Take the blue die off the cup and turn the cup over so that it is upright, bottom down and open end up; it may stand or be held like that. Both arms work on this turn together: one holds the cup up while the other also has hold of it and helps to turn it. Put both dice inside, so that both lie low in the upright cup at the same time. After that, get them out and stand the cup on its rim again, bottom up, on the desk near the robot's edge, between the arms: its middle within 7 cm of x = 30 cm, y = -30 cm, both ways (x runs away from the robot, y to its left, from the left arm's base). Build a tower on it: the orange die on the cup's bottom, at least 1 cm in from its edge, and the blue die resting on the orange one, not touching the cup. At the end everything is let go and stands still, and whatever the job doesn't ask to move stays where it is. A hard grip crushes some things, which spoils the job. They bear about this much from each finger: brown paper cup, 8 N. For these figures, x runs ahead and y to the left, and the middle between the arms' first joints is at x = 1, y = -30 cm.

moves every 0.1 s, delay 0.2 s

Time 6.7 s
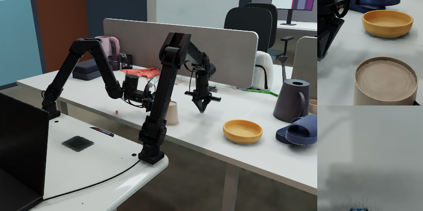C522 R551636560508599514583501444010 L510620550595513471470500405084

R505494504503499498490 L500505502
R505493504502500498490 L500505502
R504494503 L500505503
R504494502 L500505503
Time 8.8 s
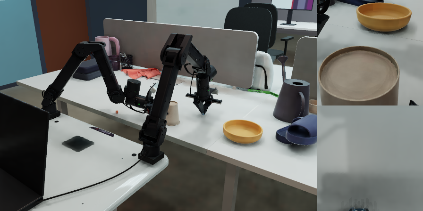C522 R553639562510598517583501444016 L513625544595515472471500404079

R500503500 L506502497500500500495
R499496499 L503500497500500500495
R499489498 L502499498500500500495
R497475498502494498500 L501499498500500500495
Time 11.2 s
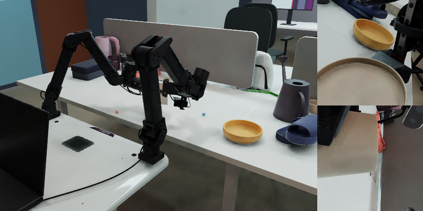C522 R513603559455519588504403523082 L501607564588513455467448421060

R458499512532473477500 L464484534467511513500
R462499510528476480500 L474488522476508509500
R468500508525480482500 L482492513484506506500
R478501505517486488500 L492498504492503504500
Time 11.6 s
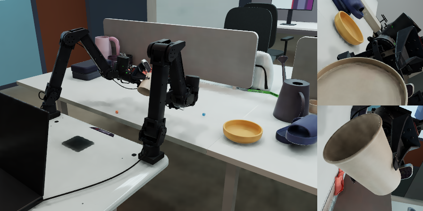C522 R497605564431503572477404482082 L488601579581503442470416454060

R485502502512490492500 L496501501496501502500
R492501500506495496500 L499502500
R496501499502497498500
hold
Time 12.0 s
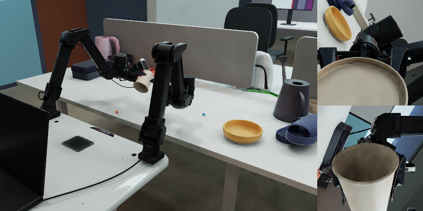C522 R491605566422501563470412463082 L486600580580501440471413461060

hold
hold
hold
hold
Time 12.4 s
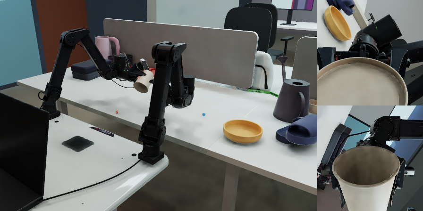C522 R491606566422501562469412463082 L486601580580501440471413461060

hold
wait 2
R493498505
R487497511
R479496520
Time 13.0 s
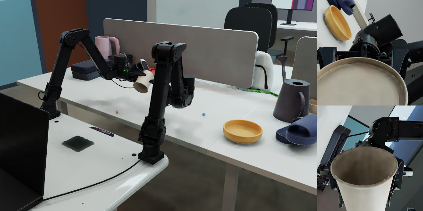C522 R490605566421501561470412462082 L486601580580501440472412461060

R474497526
R475499524499502501495
R480502520499503501495
R488502514499502501495
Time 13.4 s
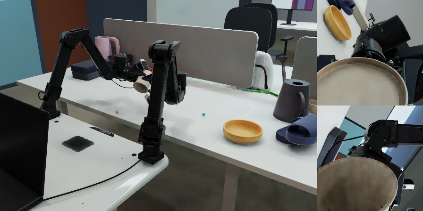C522 R480603574420501560470413461081 L486601580580501440472412461060

R493501510
R498501505500501500495
R500502503499501500495
R500501501500501500495
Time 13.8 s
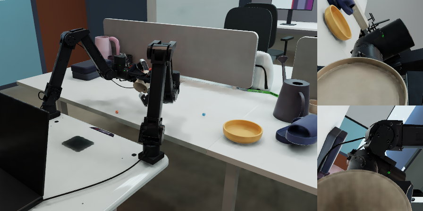C522 R476604577421501561470412462075 L485601580580501440471412461060

R500500501500501500495
R500500501501500500495
R500500500501500500495
hold
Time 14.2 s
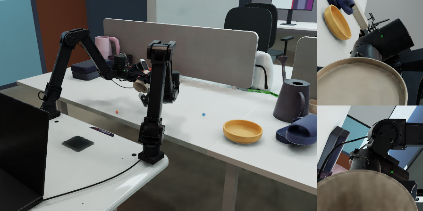C522 R476604578422501562470412464068 L485601580580501440471412461060

hold
hold
hold
R500498500501500499495
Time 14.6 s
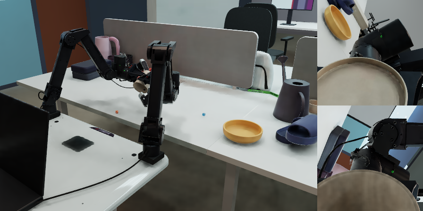C522 R476604578422501562470412464067 L485601580580501440471412461060

R500498500501500499508
hold
hold
hold
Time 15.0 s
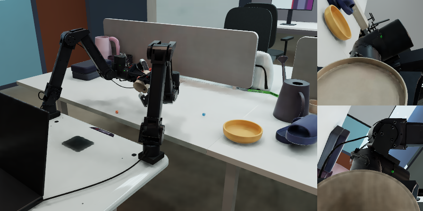C522 R476604578422501562470412463067 L485601580580501440471412461060

hold
hold
hold
hold
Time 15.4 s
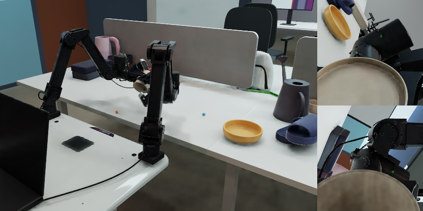C522 R476604578422501562469412463067 L485601579580501439471412461060

R500499500498500502500 L500501500498500502500
R499499500495500504500 L500501500495500504500
R499498500488500510500 L501502501488500510500
R499497499482500514500 L501503501482500515500
R499496499475500520500 L501505501475500520500
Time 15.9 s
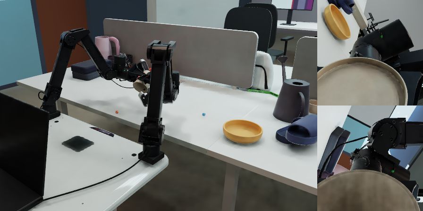C522 R476604578422501562474409469067 L485601580580501440476409466060

R499496499470500523500 L501507501470500524500
R499496499467500525500 L500508500467500526500
R499495500466500526500 L499507500466500526500
R500496501465500527500 L499508499465500527500
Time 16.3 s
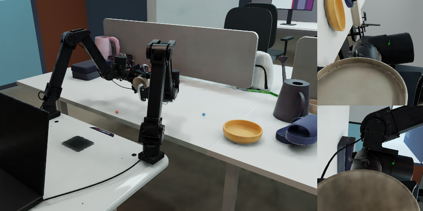C522 R476602577421502562499400501067 L486602580579502439501400499060

R501495502465500527500 L499507499465500527500
R501495502466500527500 L498506498465500527500
R502495503466500527500 L498506497466500527500
R502496503466500526500 L498505497466500526500
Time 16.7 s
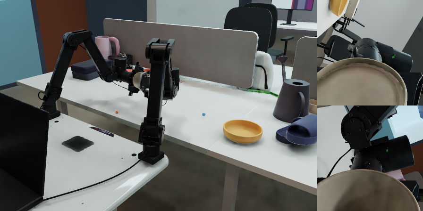C522 R476600578421502561530414542067 L485604579579502439533414539060

R503496503466500526500 L497505496466500526500
R503497504466500527500 L497504496466500526500
R504497504466500527500 L497504496466500527500
R504498504470500523500 L498503497470499523500
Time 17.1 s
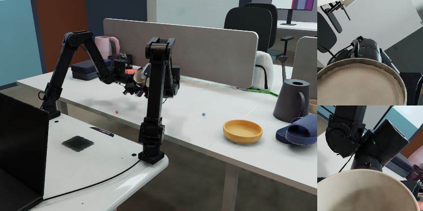C522 R477598579421502561553452570067 L484606578578502438555451568060

R503500504474499520500 L497503497474499520500
R502500503482499514500 L498502498482499514500
R502500502488500510500 L499501499488500510500
R501500501494500505500 L500501500494500506500
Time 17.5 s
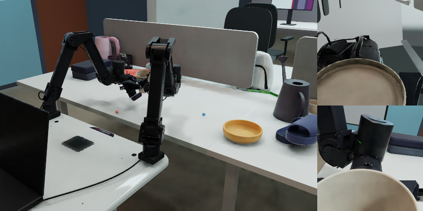C522 R478598581420502560560490579067 L484606577578501438562489578060

R501500501497500502500 L500501500497500503500
R500500501499500501515
R500501501499500501515
R500502500498500501509
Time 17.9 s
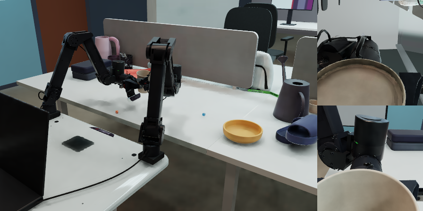C522 R479597581420501560560495580072 L484606577579502438562495579060

R501504500 L499499499
R501504500 L499499499
R501503500 L499499499
R501502500 L499499499
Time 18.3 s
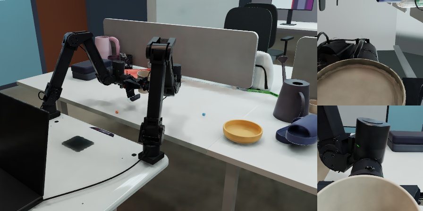C522 R479597581420501560560496580081 L484607577579502439561497579060

hold
hold
hold
hold
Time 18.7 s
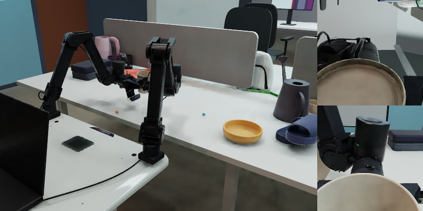C522 R479597581420501560560497580081 L484607577579502438562496578060

R507501495
R514501489
R529500477
R540498468
R531501471499500498500 L504500505505498498500
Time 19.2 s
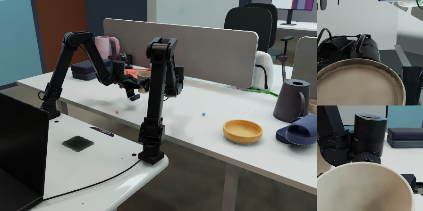C522 R484598577421502561561499579081 L484607577578502438562496578060

R516504477496500496500 L508500510510496496500
R491515487487504490495 L519501522521492491500
R475525493479507485495 L527500532531488487500
R460535497471511478495 L532501538538486484500
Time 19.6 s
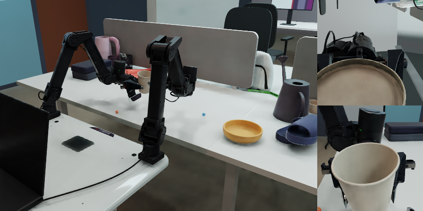C522 R493598568423509563563501578080 L487607580581505441559484579060

R455540498467513475495 L533504540540485484500
R455539499466514474495 L531505536537486486500
R458539499465516474495 L528503533534488487500
R459538498465517474495 L519501524525491491500
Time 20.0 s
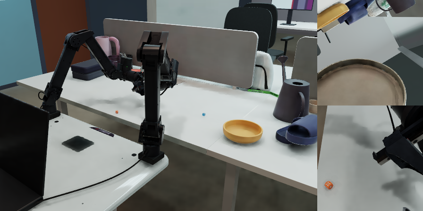C522 R474611568441555559574508567072 L498608594591511460538438569060

R460538496464518474495 L513500516518494494500
R465534495468517476495 L507499508510497496500
R469529494471515478495 L503499504504498498500
R481521494479511485495 L502498502
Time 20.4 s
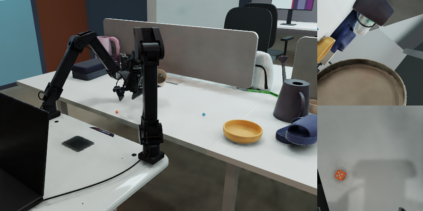C522 R456625569474590535587506550065 L504609601594512469527421555060

R490513493486508490495 L502497502
R499506496493505494495 L502498501
R502502498498502497495 L502498501
R501500498499500499495 L501498501
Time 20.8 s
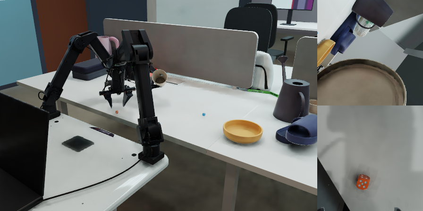C522 R450631567490598518592502540058 L504609601595511470527420554060

R501500499499500499495
hold
hold
hold
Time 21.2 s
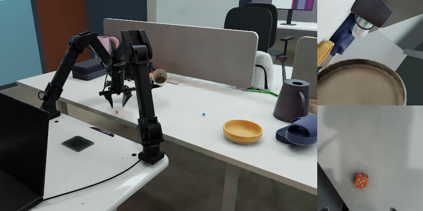C522 R450630567491598517592502539052 L504609601595511470526420554060

hold
hold
hold
R499502501500502500495
